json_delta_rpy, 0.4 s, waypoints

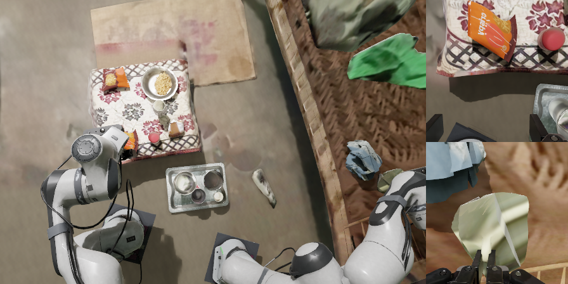R 501 -778 500, 16 -31 -94, 49 -80 35, 9. L 287 345 401, -1 0 -100, 48 -88 0, 88. Camera 289 115 1386, 17 -10 -98, 28 -95 15

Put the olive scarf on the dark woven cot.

{"right": {"position": {"x": 7.3, "y": 4.2, "z": -11.6}, "rotation": {"roll": 0.6, "pitch": -0.8, "yaw": 2.0}, "grip": 0.06}, "left": {"position": {"x": 0.0, "y": 0.1, "z": 0.0}, "rotation": {"roll": 0.0, "pitch": 0.1, "yaw": 0.0}}}
